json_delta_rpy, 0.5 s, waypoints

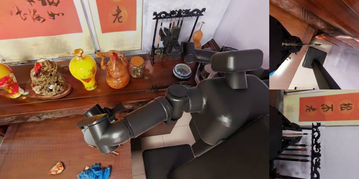R 656 107 572, 100 9 0, 9 -100 0, 22. L 141 483 172, 9 -36 -93, -93 -36 5, 8. Camera -285 424 1173, 58 -7 -81, -12 -99 0

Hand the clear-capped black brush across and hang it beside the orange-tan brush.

{"right": {"position": {"x": 0.0, "y": 0.2, "z": 0.0}, "rotation": {"roll": 0.0, "pitch": 0.0, "yaw": -0.1}, "grip": 0.23}, "left": {"position": {"x": 80.1, "y": -154.2, "z": 184.0}, "rotation": {"roll": -42.4, "pitch": -10.1, "yaw": 10.2}, "grip": 0.00}}
